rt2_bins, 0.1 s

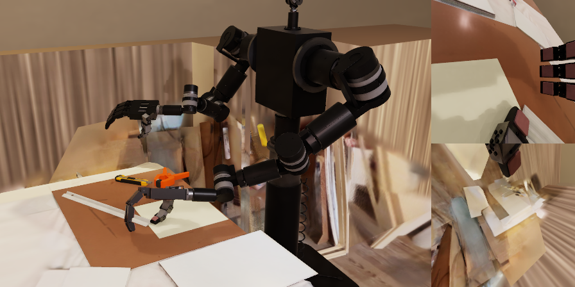R 616 -485 135, 75 15 -64, 16 -99 -5, 117, tips -38 84 166, 69 210 227, 64 238 202, 63 257 170. L 783 211 23, 47 -67 -58, -85 -53 -8, 76, tips -25 -98 156, -11 -174 183, -16 -199 160, -17 -215 129. Base. Camera 1205 1666 878, -41 -85 -34, -90 43 0

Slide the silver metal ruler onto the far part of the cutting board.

0 128 128 128 128 128 128 0 128 128 128 128 128 128 128 128 128 128 128 128 128 128 128 128 128 128 98 128 128 128 128 128 128 128 128 128 128 128 128 128 128 128
